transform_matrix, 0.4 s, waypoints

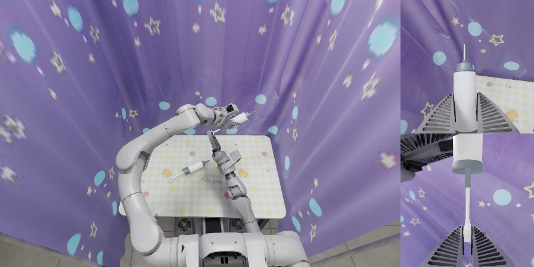R 601 2 347, 86 38 34, 48 -38 -79, 15. L 616 -137 430, 47 -60 -65, -88 -33 -34, 43. Camera -117 48 1255, 62 1 -78, -2 -100 -3
right matrix: 0.172 0.479 0.861 0.601 -0.842 -0.382 0.381 0.002 0.511 -0.790 0.337 0.347; gripper: 0.015
left matrix: 0.011 -0.881 0.473 0.616 -0.733 -0.328 -0.595 -0.137 0.680 -0.340 -0.650 0.430; gripper: 0.043

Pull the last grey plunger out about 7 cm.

right matrix: 0.172 0.480 0.860 0.600 -0.843 -0.380 0.381 0.008 0.510 -0.791 0.339 0.344; gripper: 0.011
left gripper: 0.000
